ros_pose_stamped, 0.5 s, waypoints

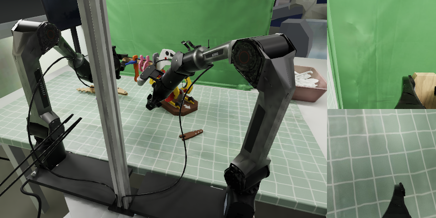R 239 28 138, 24 54 -81, 97 -13 20, 52. L 458 241 210, 99 -16 -2, 4 7 100, 24. Camera -390 -207 531, 81 25 -54, 29 -96 0
right_pose: {position: {x: 0.2393, y: 0.0283, z: 0.1382}, orientation: {x: -0.693, y: -0.649, z: -0.287, w: 0.122}}
right_gripper: {position: 0.0518}
left_pose: {position: {x: 0.4579, y: 0.2412, z: 0.2099}, orientation: {x: 0.527, y: 0.483, z: 0.432, w: 0.549}}
left_gripper: {position: 0.0236}

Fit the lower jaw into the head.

right_pose: {position: {x: 0.2494, y: -0.0521, z: 0.0829}, orientation: {x: -0.525, y: -0.841, z: -0.125, w: 0.019}}
right_gripper: {position: 0.0515}
left_pose: {position: {x: 0.4579, y: 0.2412, z: 0.2101}, orientation: {x: 0.527, y: 0.483, z: 0.433, w: 0.549}}
left_gripper: {position: 0.0000}
